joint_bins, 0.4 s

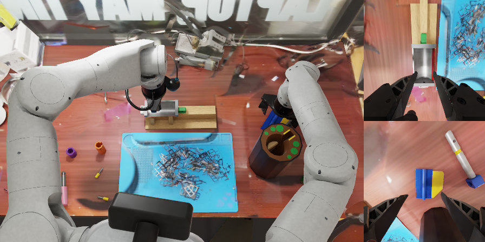R joints -9 -58 -20 -43 162 51 -50, 545 -297 58, 2 2 -100, -40 -91 -3, 82. L joints -10 -70 39 -69 -56 42 -48, 501 110 117, 1 -3 -100, -98 -19 0, 42. Camera 0 -62 1121, 41 7 -91, 17 -98 0

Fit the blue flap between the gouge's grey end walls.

112 111 120 157 115 131 155 255 128 128 128 128 128 128 128 129
